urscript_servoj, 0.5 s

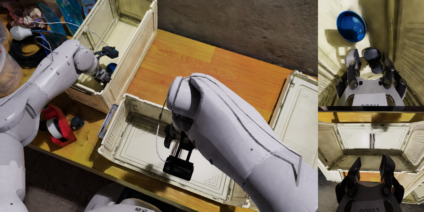R joints 53 -99 -53 -91 -83 -40 -59, 325 -8 281, -19 -3 -98, -2 100 -2, 55. L joints 33 -50 -18 -46 7 -17 -61, 533 374 44, 16 -21 -96, -26 -95 17, 63. Camera 182 6 938, 33 12 -93, 35 -94 0
servoj([0.9246, -1.7216, -0.9257, -1.5954, -1.4533, -0.7048, -1.0286]) # right
rq_move(144) # right
servoj([0.5696, -0.8742, -0.3225, -0.7980, 0.1257, -0.2921, -1.0730]) # left
rq_move(128) # left

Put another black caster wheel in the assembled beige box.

rq_move(141) # right
servoj([0.5362, -0.7392, -0.3439, -1.0016, 0.0928, -0.2247, -1.1498]) # left
rq_move(122) # left
